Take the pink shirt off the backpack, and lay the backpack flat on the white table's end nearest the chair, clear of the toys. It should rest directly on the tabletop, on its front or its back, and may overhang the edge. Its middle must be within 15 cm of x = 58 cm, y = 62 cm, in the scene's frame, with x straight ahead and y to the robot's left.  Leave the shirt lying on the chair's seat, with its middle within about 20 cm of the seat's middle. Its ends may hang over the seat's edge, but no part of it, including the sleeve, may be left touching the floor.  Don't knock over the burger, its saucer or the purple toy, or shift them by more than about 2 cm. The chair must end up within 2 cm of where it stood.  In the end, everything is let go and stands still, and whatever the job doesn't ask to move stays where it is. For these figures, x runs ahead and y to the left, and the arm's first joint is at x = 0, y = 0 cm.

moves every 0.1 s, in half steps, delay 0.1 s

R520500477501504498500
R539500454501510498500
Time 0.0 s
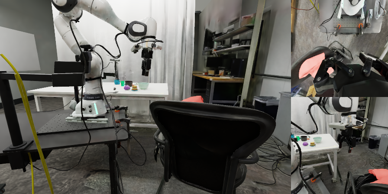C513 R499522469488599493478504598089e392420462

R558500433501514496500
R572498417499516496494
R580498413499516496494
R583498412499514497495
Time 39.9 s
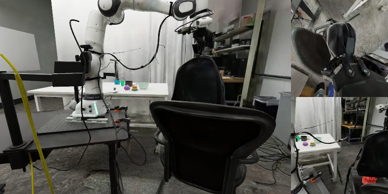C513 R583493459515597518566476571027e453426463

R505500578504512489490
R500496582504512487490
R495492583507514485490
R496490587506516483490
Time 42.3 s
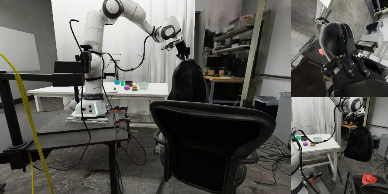C513 R588496531547586520580449531027e447424478

R515492575502510482490
R517490580502508482490
R521488583502506482490
R526486591501506479490
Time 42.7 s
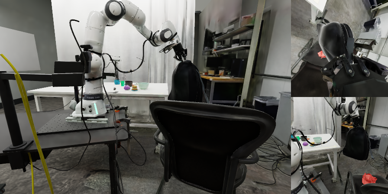C513 R587498542551584518580446525027e448424480

R527484577500504481490
R528484586502502482490
R529484590502502482490
R528484598500502481490
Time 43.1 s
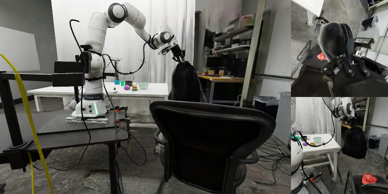C513 R587499554555582516579443520027e450427485

R527484583499500483490
R525486589499500483490
R524488591499502483490
R524490597498502482490
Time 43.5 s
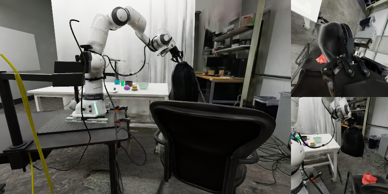C513 R587500565558580516578440517027e453429489

R523488582497500484490
R522488585497500484490
R523488588497502484490
R524488597496504482490
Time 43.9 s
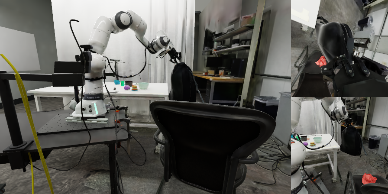C513 R586501578561578514577438514027e456434496

R525486582495502484490
R525488589497502484490
R526488591498502482490
R526488598496502482490
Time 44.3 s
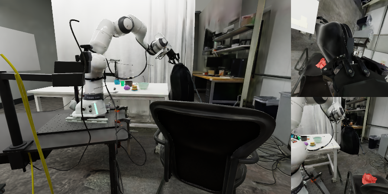C513 R586503588562577513576436512027e457438502

R526486580496500482490
R524486586496500482490
R522486590496502480490
R522486598494504479490
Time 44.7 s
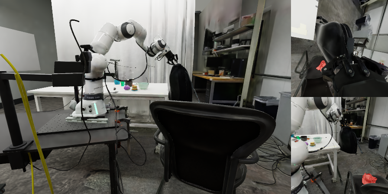C513 R585504600564576511575435509027e459444509

R522484584496502480490
R506486582496502482490
R491488577495502484490
R480486571494504485490
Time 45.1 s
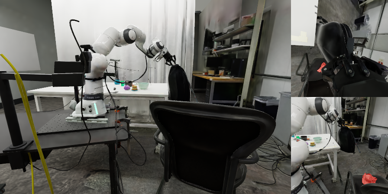C513 R583506613566574509574433506027e460453518

R462486563493504489490
R450484555494504492490
R447484543494502494490
R465484528494500492490e469502523
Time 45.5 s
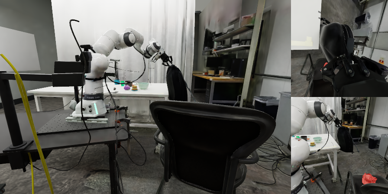C513 R575507621566575505575434503027e458457523

R472484520494498492490e468496519
R473486516496498492490
R470490513496498494490
R471492511
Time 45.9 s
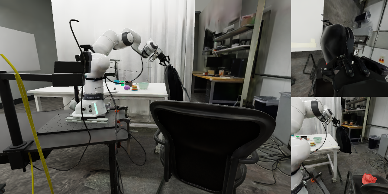C513 R569507624566575504575434502027e454457525

R475492506496498499490
R478492503
R478490501e473484506
R477488499494496498490e470484507
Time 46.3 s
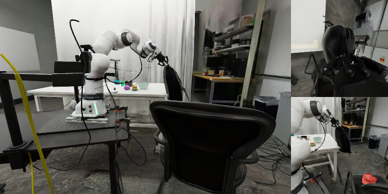C513 R566507626566575503575434501027e452457526

R475488500494496498490
R481490500493494496490
R489490496493494496490
R496490492493494496490
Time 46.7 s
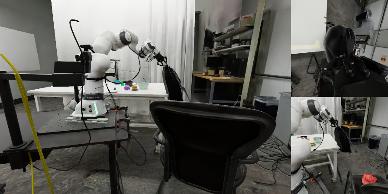C513 R563507627565576503576435500027e450457528

R499488491495494496490
R499488491495494496490
R499488491495494496490
R498490493495494496490
R498490493494494498490
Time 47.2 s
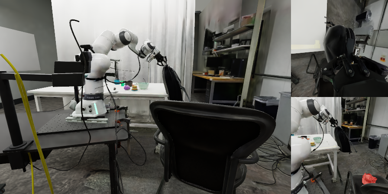C513 R563507627566575502575434500027e449456528

R500492494496496499490
R501492496
R503496499
hold
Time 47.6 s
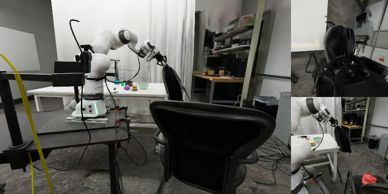C513 R562506626566575502575434503027e448455527

hold
hold
hold
hold
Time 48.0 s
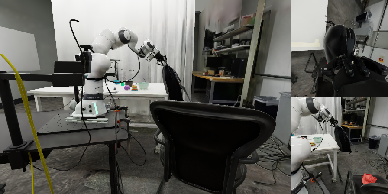C513 R562506625566575502575434503027e448454527

R472510507500502506490
R443518512500504513490
R416526516500506519490
R395532517501508523490
R385536516503510528490
R382538513504512531490
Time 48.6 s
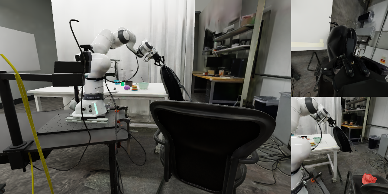C513 R554508628563578501577437505027e446454528

R381542508504512533490e460484506
R380544506503512535490e459486507
R380546506502512532490
R380552506499510529490
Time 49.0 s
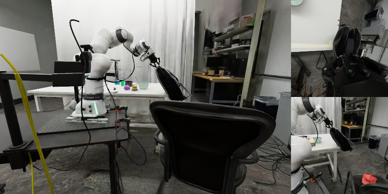C513 R540512631554584501584446501027e441452529

R380556504497508527490
R381560502498508525490
R377564501501508523490
R375568502500508525490e449482502
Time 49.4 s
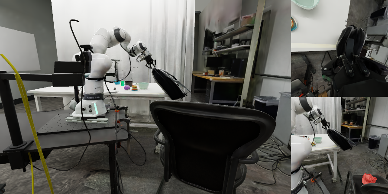C513 R530517633549587500587451501027e437451529

R372572503502508526490e446484503
R374576504502508524490
R378580505503506522490
R382582505503506522490
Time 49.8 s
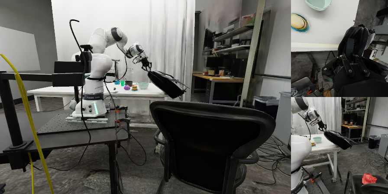C513 R515525635543590499590457501027e431450530

R385586503504508520490
R387590504502508518490e446504511
R391588503502508518490e442510514
R395592505501508515490
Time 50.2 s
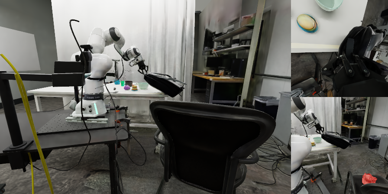C513 R506533636541591499591459501027e427450531

R398600508500506513490
R411602508501506511490
R422608507501508511490e448540529
R432604507503510510490e447546531
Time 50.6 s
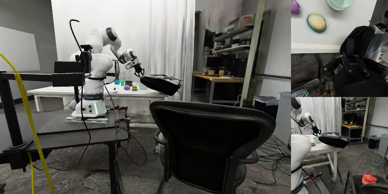C513 R493543637538592499592462502027e419451533

R447598505502508507490
R465584503501506504490
R478578501501506504490
R487570500500508506490e470548526
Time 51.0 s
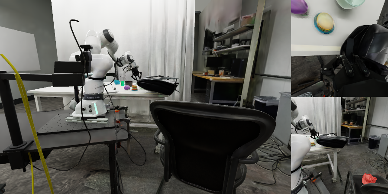C513 R486552638537593499593463501027e413454535

R492566499502508507490e466550526
R492562497501506504490
R494562498
R494562498
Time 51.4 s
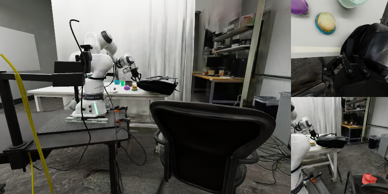C513 R485555638536593500593464499027e409457536

R495562496e473550523
R497560497499504504490e471552522
R499552496
R499548496
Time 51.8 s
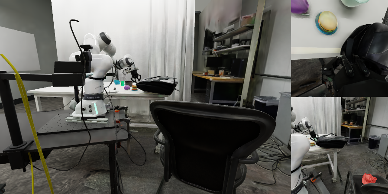C513 R484558638536593500593464499027e406460538

R499544496
R501540496499504504490
R504538495499504504490
R503534497
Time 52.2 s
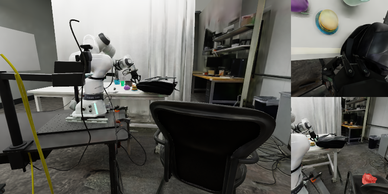C513 R483561638536593499593464499027e405462539

R505524497
R507514498
R510504497
R510498497
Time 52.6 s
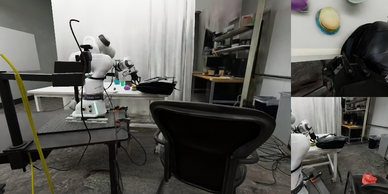C513 R482564638535594499594465498027e404465540

R508498496
R506498496
R503498497
hold
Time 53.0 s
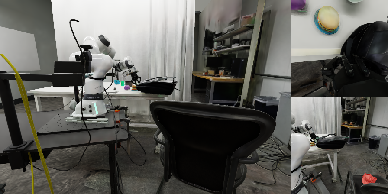C513 R483564638535594499593465498027e404465540

hold
R501498498499500502523
R501498498499500502523
R498498499499500502523
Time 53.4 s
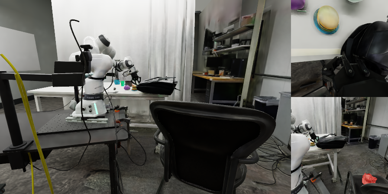C513 R484564638535593499593465498027e404465540

R499500497499500502515
R497504495499500502506
R497506495
R496506494
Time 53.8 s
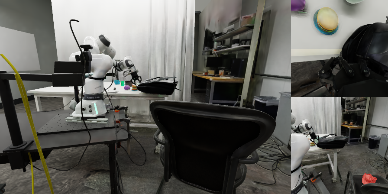C513 R484563638535594499594465498049e405465540

R496506494
R496506494
R496506494
R495506496
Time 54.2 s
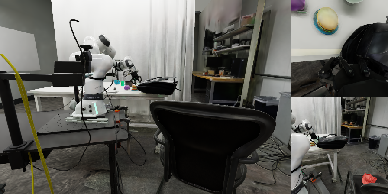C513 R484563638535594499594465498049e405465540

R495506496
R479462495
R463420496
R451376488500500500509
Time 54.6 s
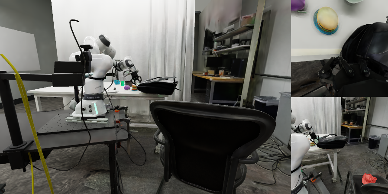C513 R484563638535594498594465498049e404464539

R443344483500500500509e448426449
R438334471502502501518e442420440
R439336462502500501511
R451390471502500501509
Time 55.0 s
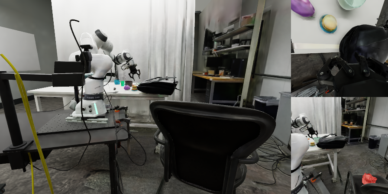C513 R479542636535593498593465498065e400456534

R467438480
R483476488
R492492493
R494492498
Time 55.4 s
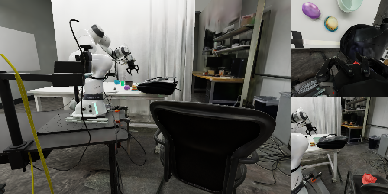C513 R474533633533594498594467497070e397450529

R492488504
R492486506
R494488504
R497492503
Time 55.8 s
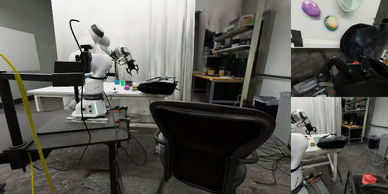C513 R474532633535594498594465499070e397450529

hold
hold
hold
hold
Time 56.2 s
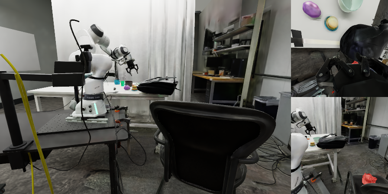C513 R474531633535594498594465499070e396450529

hold
hold
hold
hold
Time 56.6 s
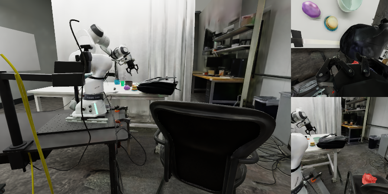C513 R474532633535594498594465498070e396450529

hold
hold
hold
hold
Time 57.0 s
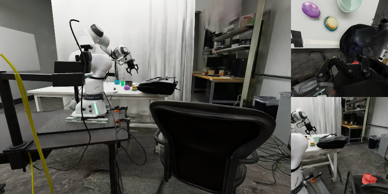C513 R474531633535594498593465498070e396450529

hold
hold
hold
hold
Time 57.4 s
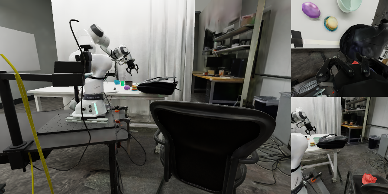C513 R474531633535594498593465498070e396450529

hold
hold
hold
hold
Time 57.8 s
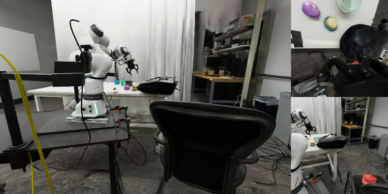C513 R474531633535594498593465498070e396450529

done
